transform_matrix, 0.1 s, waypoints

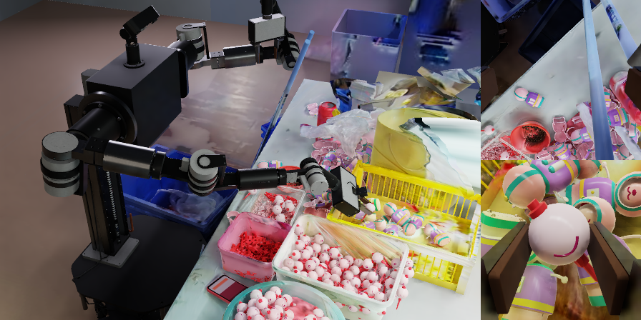R 822 5 112, 63 39 -67, 29 -92 -27, 31. L 306 495 360, 2 1 -100, 66 75 2, 74. Camera 921 -1469 1271, -29 77 -56, 94 35 0
right matrix: 0.722 0.291 0.628 0.822 0.027 -0.919 0.394 0.005 0.691 -0.267 -0.672 0.112; gripper: 0.031
left matrix: -0.748 0.663 0.019 0.306 0.663 0.748 0.014 0.495 -0.005 0.023 -1.000 0.360; gripper: 0.074

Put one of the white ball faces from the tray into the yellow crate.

right matrix: 0.722 0.292 0.628 0.825 0.028 -0.918 0.395 0.008 0.692 -0.267 -0.671 0.103; gripper: 0.018
